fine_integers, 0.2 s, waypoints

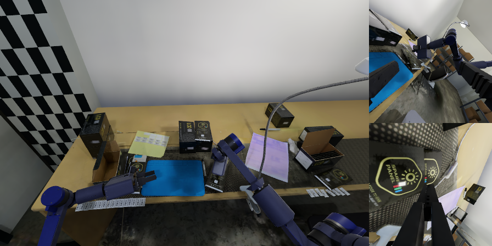R 682 -203 72, 52 -31 -80, 76 -27 59, 0. L 506 123 205, 34 -94 0, -67 -24 70, 82. Base. Camera 170 0 744, 77 0 -64, 1 -100 1
68191,-20269,7162,21024,14173,3642,0,50634,12320,20498,15993,-3638,8884,8200,0,0,0

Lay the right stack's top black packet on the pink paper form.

65881,-19581,7287,19630,13400,4173,8,50634,12331,20494,15994,-3642,8891,8200,-26,-18,-2
